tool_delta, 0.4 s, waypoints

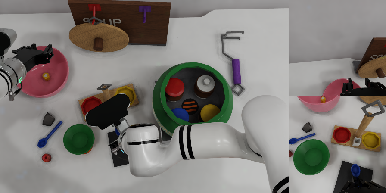R -53 979 207, -16 96 24, 85 0 53, 7. L -256 867 409, 17 71 68, 99 -11 -13, 37. Camera 1040, 0 95 31, 100 0 0

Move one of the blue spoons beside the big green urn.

R422517483511504465493 L500500500500500500501
